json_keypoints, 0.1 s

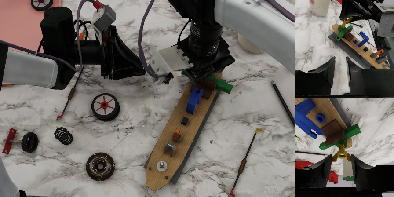R 357 -100 115, 0 1 -100, 83 56 1, 47. L 357 63 99, 8 -99 -10, -88 -12 45, 25. Camera 1 -1 697, 41 6 -91, 4 -100 -5
{"right": {"points": [357.0, -100.5, 234.6, 329.6, -118.5, 114.4, 385.0, -80.8, 114.8]}, "left": {"points": [347.4, 181.8, 110.9, 336.8, 60.1, 109.2, 377.0, 65.4, 88.7]}}

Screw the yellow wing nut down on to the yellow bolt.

{"right": {"points": [357.3, -104.2, 228.9, 334.5, -116.9, 108.6, 380.3, -85.8, 109.4]}, "left": {"points": [347.2, 181.8, 111.0, 336.9, 60.1, 109.1, 376.4, 65.3, 89.0]}}
